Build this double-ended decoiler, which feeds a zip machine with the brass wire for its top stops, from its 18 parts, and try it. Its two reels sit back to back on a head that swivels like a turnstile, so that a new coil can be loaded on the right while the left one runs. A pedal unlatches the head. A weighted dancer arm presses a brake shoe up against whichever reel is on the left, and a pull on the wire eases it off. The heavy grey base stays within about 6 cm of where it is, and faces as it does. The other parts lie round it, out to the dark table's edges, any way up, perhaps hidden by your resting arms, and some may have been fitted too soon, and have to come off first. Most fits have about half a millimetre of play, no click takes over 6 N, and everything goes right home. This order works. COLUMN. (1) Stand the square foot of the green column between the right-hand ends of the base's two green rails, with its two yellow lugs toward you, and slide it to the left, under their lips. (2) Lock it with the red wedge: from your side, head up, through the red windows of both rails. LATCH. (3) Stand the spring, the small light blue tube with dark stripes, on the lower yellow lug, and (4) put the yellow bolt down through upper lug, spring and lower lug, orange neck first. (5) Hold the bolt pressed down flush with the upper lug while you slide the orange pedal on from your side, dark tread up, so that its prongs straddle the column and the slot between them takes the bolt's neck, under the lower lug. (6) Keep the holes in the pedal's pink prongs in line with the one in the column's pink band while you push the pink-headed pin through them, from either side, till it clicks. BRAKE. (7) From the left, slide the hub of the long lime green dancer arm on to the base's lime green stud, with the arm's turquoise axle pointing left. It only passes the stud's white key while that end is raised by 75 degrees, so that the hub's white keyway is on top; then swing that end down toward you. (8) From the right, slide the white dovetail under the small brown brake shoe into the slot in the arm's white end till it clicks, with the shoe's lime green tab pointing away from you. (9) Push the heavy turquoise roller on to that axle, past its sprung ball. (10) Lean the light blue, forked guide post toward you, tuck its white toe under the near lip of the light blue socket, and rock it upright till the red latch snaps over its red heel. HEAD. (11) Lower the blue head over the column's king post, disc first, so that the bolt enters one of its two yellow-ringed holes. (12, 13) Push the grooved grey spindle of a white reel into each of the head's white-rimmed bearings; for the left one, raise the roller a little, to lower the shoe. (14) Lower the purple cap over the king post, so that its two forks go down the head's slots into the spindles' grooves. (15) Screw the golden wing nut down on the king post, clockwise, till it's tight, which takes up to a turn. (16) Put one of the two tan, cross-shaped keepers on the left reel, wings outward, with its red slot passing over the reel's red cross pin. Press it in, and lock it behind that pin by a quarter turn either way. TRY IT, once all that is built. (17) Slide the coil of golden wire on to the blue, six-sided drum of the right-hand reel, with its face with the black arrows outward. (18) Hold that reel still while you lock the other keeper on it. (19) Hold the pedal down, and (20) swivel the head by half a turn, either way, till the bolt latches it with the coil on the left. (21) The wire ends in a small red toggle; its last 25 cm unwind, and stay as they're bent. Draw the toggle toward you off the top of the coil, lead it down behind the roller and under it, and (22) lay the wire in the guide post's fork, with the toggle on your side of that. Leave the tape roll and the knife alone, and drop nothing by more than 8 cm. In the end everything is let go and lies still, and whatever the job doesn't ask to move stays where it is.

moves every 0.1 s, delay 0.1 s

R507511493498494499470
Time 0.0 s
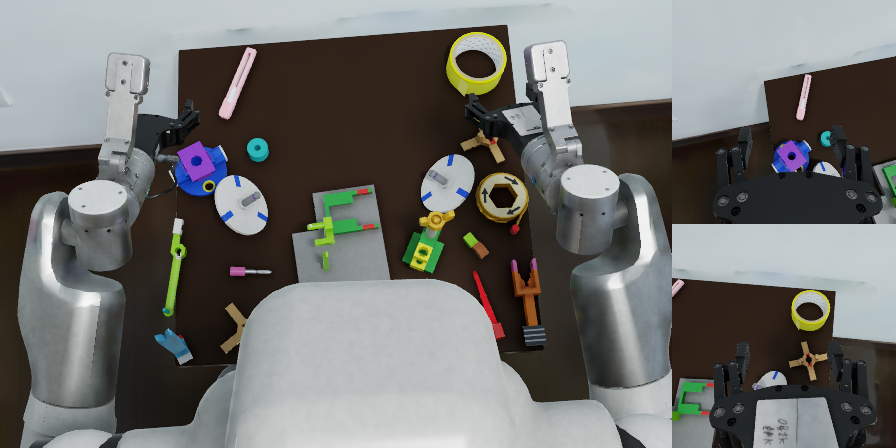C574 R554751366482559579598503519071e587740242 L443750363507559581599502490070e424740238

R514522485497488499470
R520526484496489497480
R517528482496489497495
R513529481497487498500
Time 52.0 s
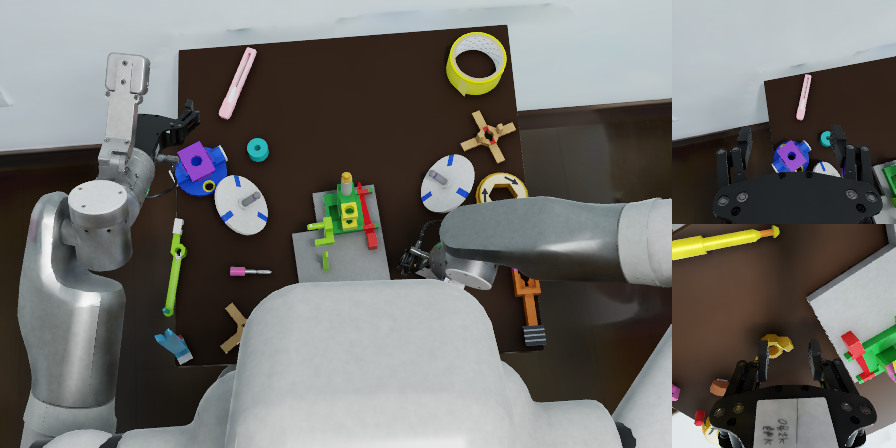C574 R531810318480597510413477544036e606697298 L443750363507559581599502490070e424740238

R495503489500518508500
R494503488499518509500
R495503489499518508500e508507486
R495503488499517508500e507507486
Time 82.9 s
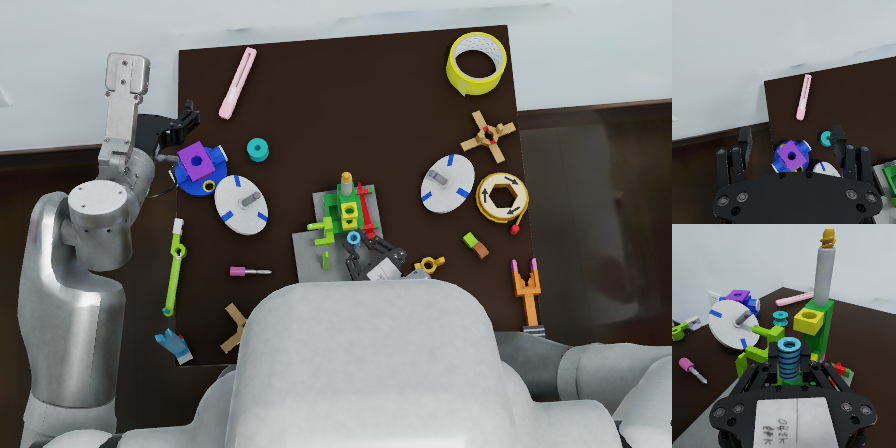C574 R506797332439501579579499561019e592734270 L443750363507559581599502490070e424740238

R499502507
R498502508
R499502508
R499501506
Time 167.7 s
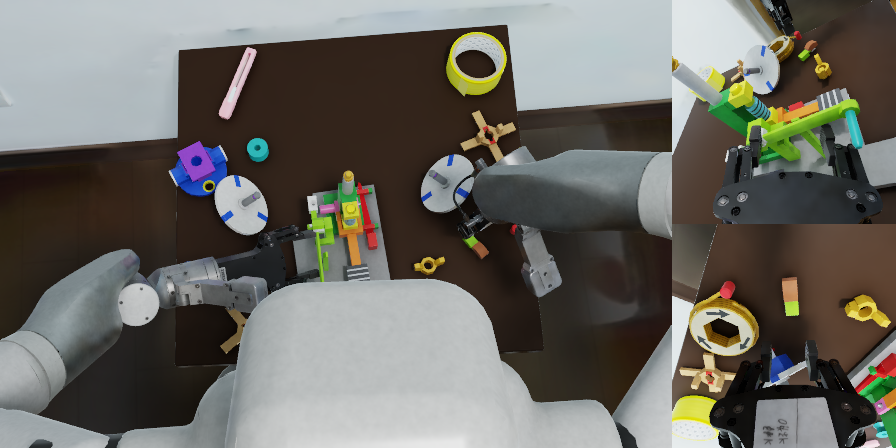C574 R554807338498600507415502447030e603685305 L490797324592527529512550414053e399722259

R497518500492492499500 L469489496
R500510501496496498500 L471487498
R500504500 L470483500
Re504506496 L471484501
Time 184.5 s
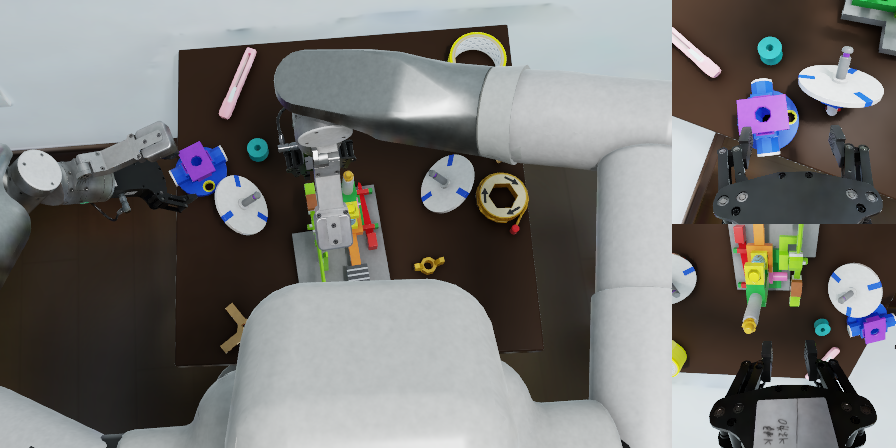C574 R495766347500600507401501484029e568674320 L442801357562573530539505408069e393709271

R529481499 L495511517494493505500
R533478498e525469492 L496512519494492505500
R521486499e512472494 L499506512497496503500
R526496501 L501502505
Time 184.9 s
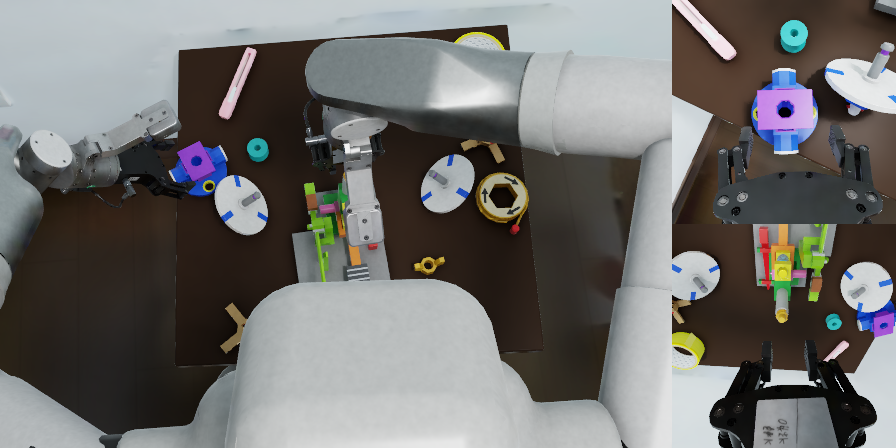C574 R505758346500600508401501484029e576664318 L440805363554578530548500412069e396711276

R534504496
R540506495
R525503497e514489493
R524508497e511491494
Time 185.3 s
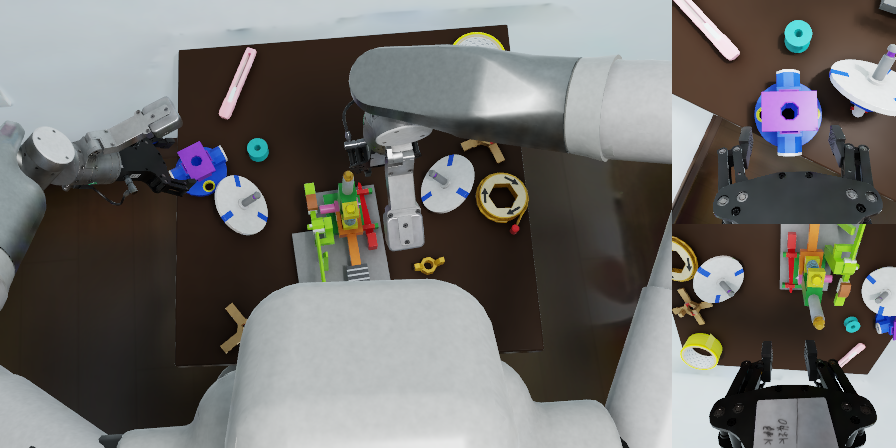C574 R517761344500600507401501484029e585661315 L440806363554579530548500412069e397711277

R530512498
R537517495
R524511496
R524513494
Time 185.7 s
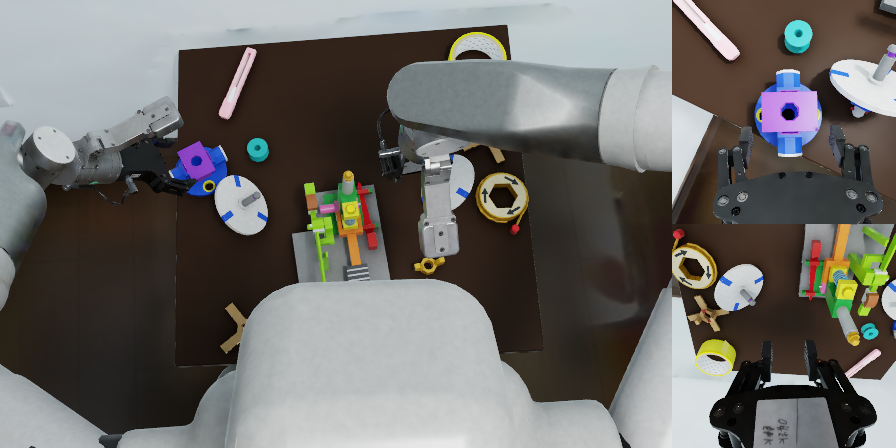C574 R527765344500600509401502484029e591660312 L440806363554579530548500412069e397711277

R528517495
R535521492
R523514494
R524513494
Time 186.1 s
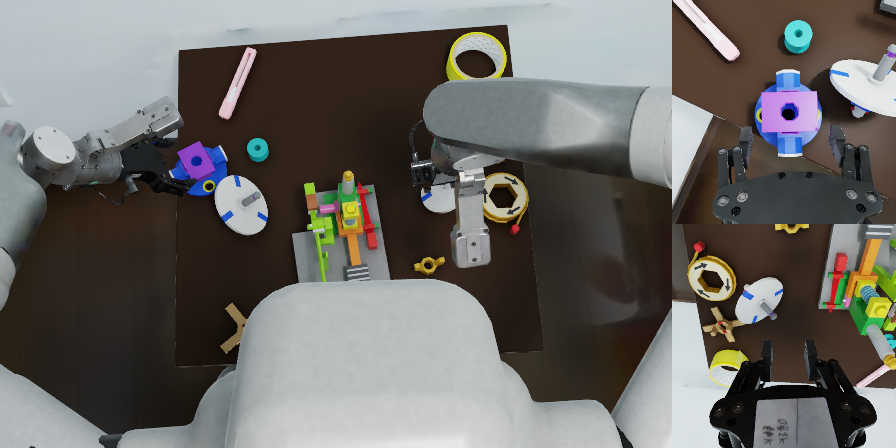C574 R538772342500600508401502484029e598662308 L440806363554579530548500412069e397711277

R529515495
R534517493
R524512494
R521508495e516511487
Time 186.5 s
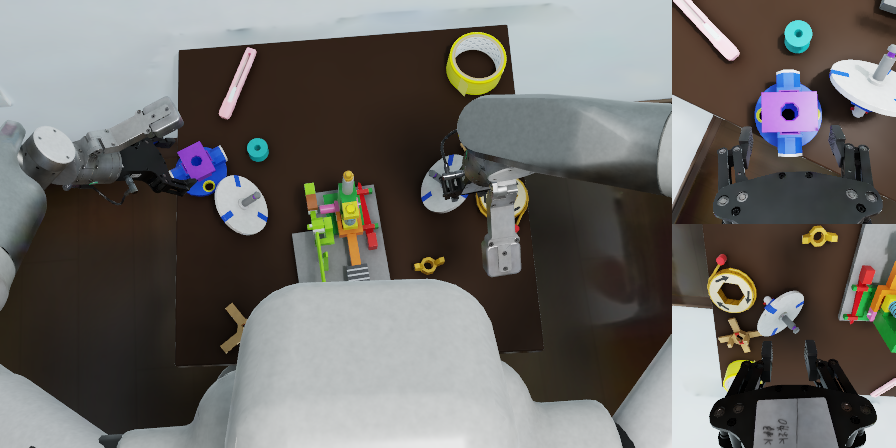C574 R547776340500600509401502483029e604664305 L440806363554579530548500412069e397711277

R521505495e517512486
R519504495
R515503497
R513503498
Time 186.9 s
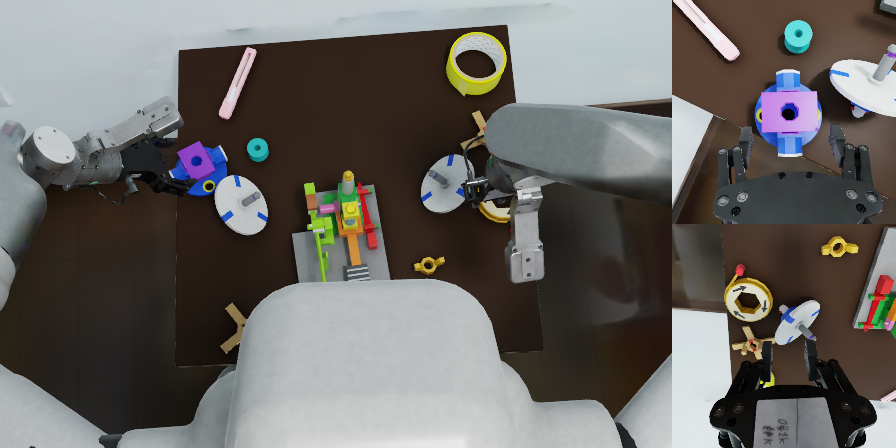C574 R554778339500600509401502483029e610667300 L440806363554579530548500412069e397711277

R512502498
R510502498e508507492
R510501499e508508492
R509502498
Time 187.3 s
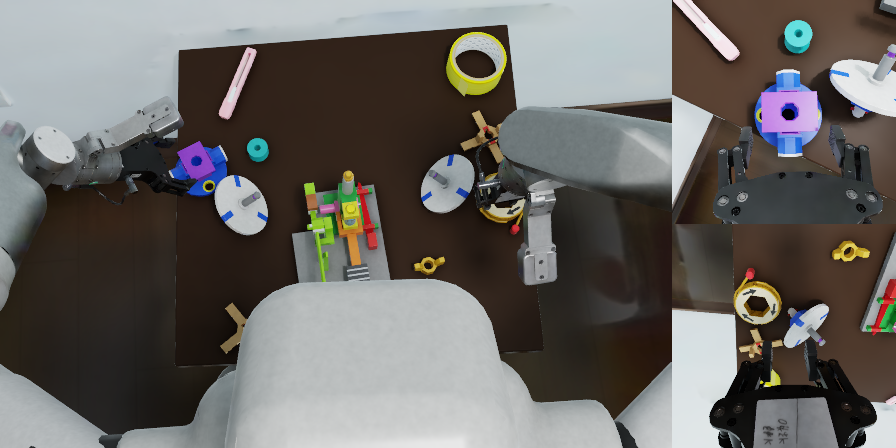C574 R557779338501600508401502483029e612668298 L440806363554579530548500412069e397711277

R509502499
R506501499
R504501499
R503501500
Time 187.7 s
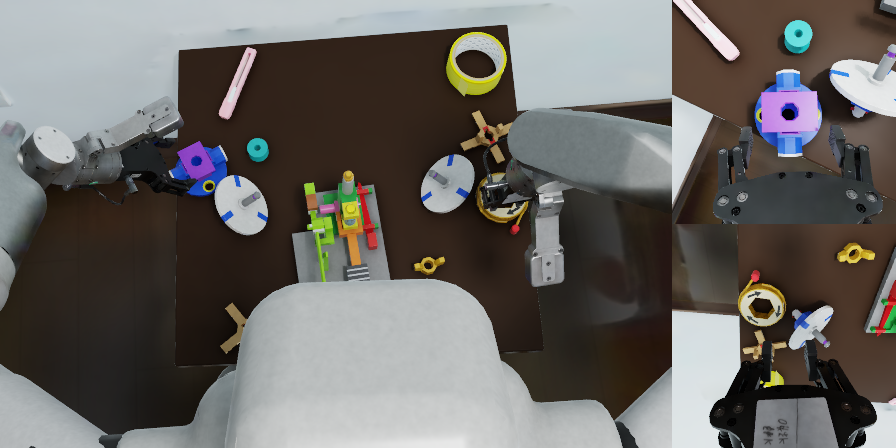C574 R559779338500600509401502484029e614669296 L440806363554579530548500412069e397711277

R503501500
R503501500
R503501500
R503501500
R502500500
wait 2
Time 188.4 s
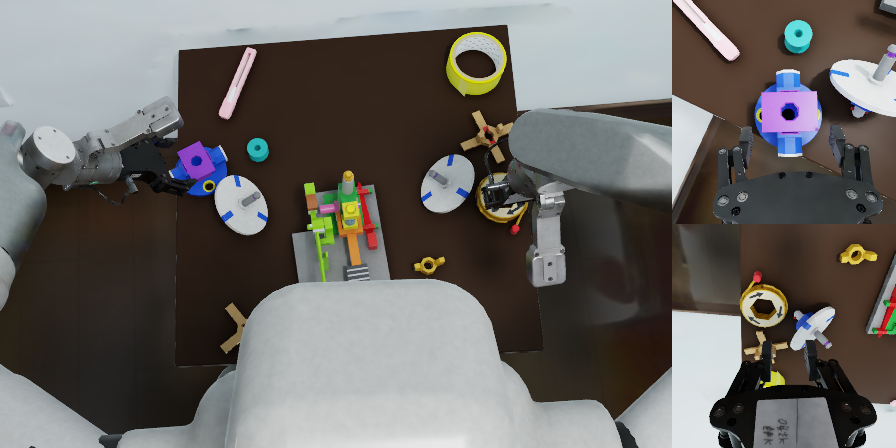C574 R560779338501600508401502484029e614669296 L440806363554579530548500412069e397711277

hold
L505507503
L509512505
L510512504
L506510504
L505508504
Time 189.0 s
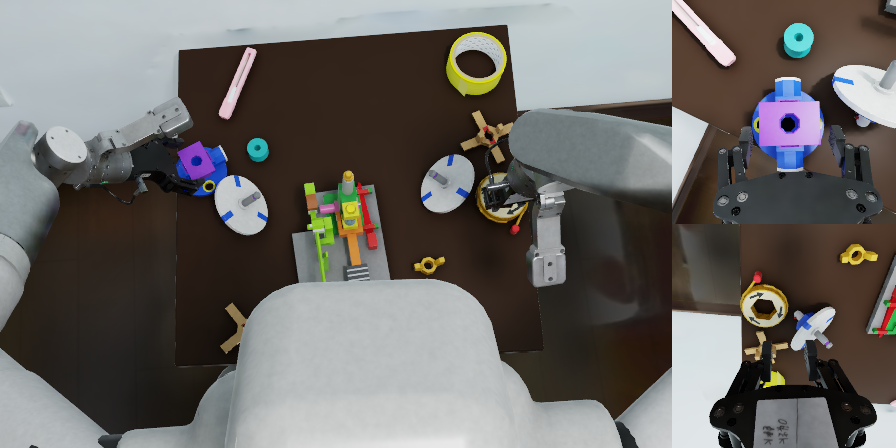C574 R560779338501600508401502484029e614669296 L443810365554579529548500412069e401714280

L505507503
L505506503
L503505502
L504505503
